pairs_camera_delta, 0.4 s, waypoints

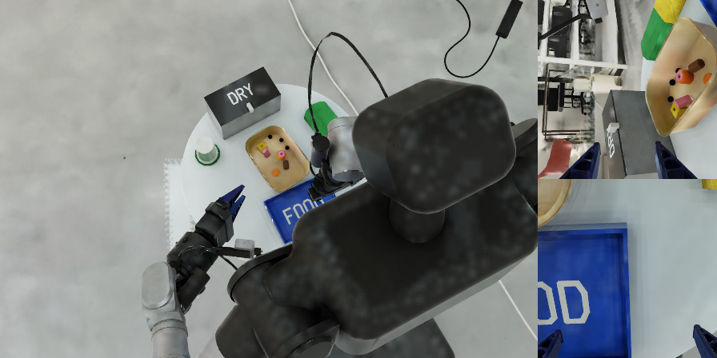R 168 30 1366, 0 28 96, 90 -42 12, 89. L -62 34 1247, 57 -66 49, 1 60 80, 39. Camera 1377, 0 -28 -96

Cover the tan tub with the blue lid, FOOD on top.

R: position x=+1 y=+1 z=+5 grip=-54 | L: position x=+0 y=+0 z=+0 rotation rx=+0.0 ry=-0.1 rz=+0.0 grip=+1
